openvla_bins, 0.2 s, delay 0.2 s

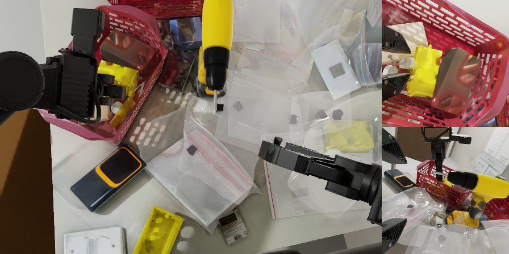R 135 35 691, -76 -28 59, 59 7 80, 86. L -167 -71 851, 4 -4 100, 100 8 -3, 34. Camera 846, 0 -30 -95

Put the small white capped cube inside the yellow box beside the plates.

128 128 128 128 128 128 202 128 128 129 128 128 128 78
